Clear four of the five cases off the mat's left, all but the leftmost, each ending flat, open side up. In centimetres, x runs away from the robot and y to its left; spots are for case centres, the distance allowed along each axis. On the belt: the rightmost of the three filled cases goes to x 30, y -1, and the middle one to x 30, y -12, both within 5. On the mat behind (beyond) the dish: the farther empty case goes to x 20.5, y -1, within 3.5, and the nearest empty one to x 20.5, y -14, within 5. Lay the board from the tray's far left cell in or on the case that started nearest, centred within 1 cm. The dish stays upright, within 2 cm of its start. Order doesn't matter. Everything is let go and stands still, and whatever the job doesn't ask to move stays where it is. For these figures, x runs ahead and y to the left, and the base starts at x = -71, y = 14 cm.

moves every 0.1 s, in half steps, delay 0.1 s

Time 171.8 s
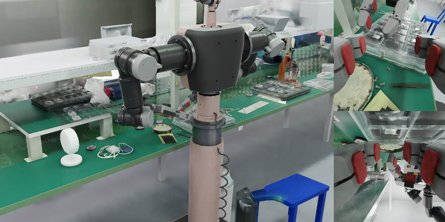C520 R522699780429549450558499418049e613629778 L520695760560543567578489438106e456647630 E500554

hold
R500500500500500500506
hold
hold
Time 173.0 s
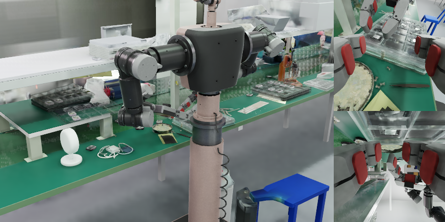C520 R522700779429549450557499418048e613629778 L520695760560543567578489438106e456647630 E500554

R500500500500500500506
hold
hold
R500500500500500500505
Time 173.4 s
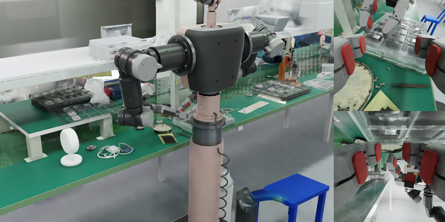C520 R522700779429549450557499418053e613629778 L520695760560543567578489438106e456647630 E500554

hold
hold
hold
R500500500500500500505
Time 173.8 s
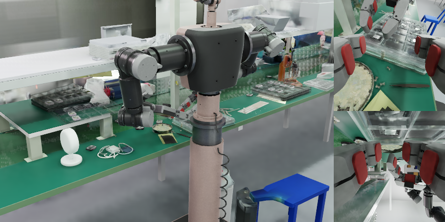C520 R522700779429549450557499418053e613629778 L520695760560543567578489438106e456647630 E500554

hold
hold
R500498500500500500505
hold
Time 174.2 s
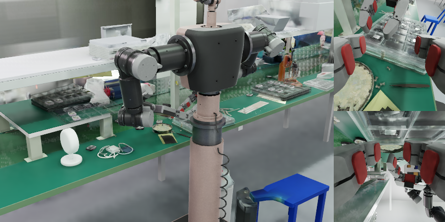C520 R522700779429549450557499418053e613629778 L520695760560543567578489438106e456647630 E500554

hold
hold
R500500500500500500505
hold
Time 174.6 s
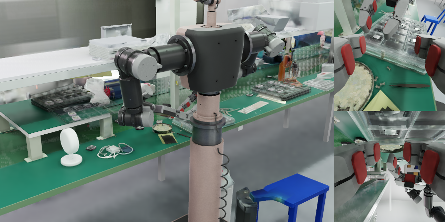C520 R522700779429549450557499418052e613629778 L520695760560543567578489438106e456647630 E500554

hold
hold
hold
hold
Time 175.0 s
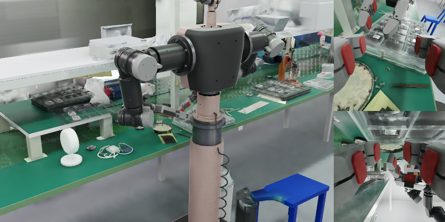C520 R522700779429549450557499418050e613629778 L520695760560543567578489438106e456647630 E500554

hold
R500500500500500500506
hold
hold
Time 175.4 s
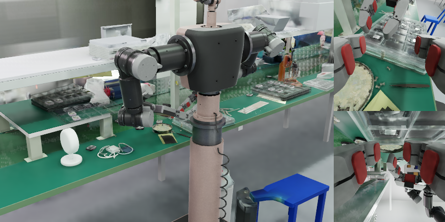C520 R522700779429549450557499418048e613629778 L520695760560543567578489438106e456647630 E500554

hold
R500498500500500500505
hold
hold
